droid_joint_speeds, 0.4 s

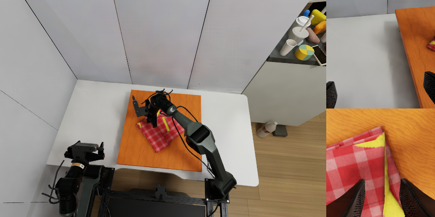R joints 45 131 -118 12 68 -71, 320 98 143, -3 29 -96, 91 40 9, 38. L joints 0 -2 -28 3 65 0, 106 326 266, 84 7 -54, 6 -100 -5, 100. Camera -104 -17 1090, 47 3 -88, 10 -99 2

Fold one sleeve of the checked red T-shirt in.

[0.00, -0.01, 0.11, 0.01, -0.10, -0.02, 0.62, 0.00, 0.00, 0.00, 0.00, 0.00, 0.00, 0.00]
